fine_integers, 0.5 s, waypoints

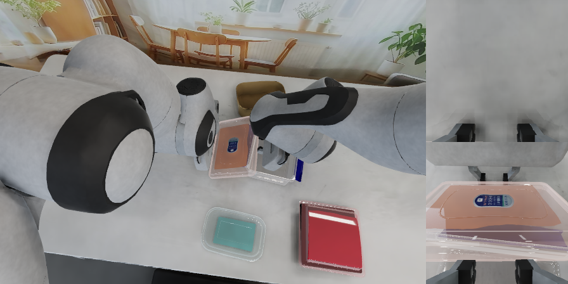R 545 -84 79, 0 40 -92, 100 1 1, 33. L 542 67 12, -1 -16 -99, 100 1 -1, 35. Camera 137 2 768, 49 7 -87, 16 -99 1
54476,-8448,7949,-19919,-20052,-4216,3292,54161,6656,1229,21325,21476,-1798,3482

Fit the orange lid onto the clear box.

54340,-7564,7982,-19825,-19992,-4178,3469,54213,6356,3473,21271,21382,-1790,3505
